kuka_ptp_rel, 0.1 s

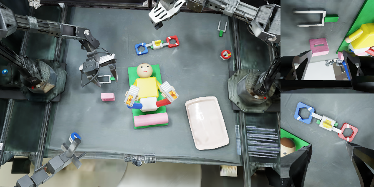R joints -27 16 -13 -3 77 21, 215 -46 188, 12 12 -99, 69 -73 0, 54. L joints 28 -3 49 -57 57 145, -10 168 75, -62 -36 -70, 27 -93 24, 70. Camera -292 25 909, 28 0 -96, 5 -100 1

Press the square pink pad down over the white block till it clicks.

R: PTP_REL {A1 -0.07, A2 -0.02, A3 0.04, A4 0.02, A5 -0.01, A6 -0.07}
R: GRIP(54.5)
L: PTP_REL {A1 -0.60, A2 1.05, A3 -1.30, A4 1.67, A5 1.28, A6 -1.54}
L: GRIP(70.6)
